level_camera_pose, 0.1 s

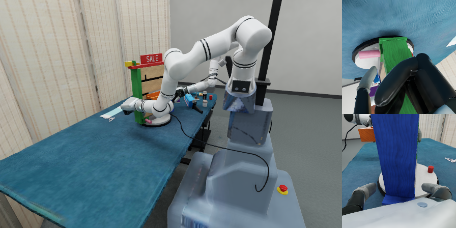R -9 392 1130, -51 25 -83, -84 5 53, 79, tips -5 77 140, -13 144 153, -15 87 76, -34 79 72, -51 80 66. L -192 386 921, 20 66 73, -84 -27 47, 82, tips 5 74 141, 18 147 151, 21 87 84, 37 78 73, 54 80 67. Camera 486, 0 40 92, 100 1 0
R498598533449525417416505553079t500500500i500500500m500500500r500500500l500500500 L452596480520566573416473547082t500500500i500500500m500500500r500500500l500500500

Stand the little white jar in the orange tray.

R499598535449525418416505554086t500501500i500499500 L451595478520566573416474547089t500501500i500499500
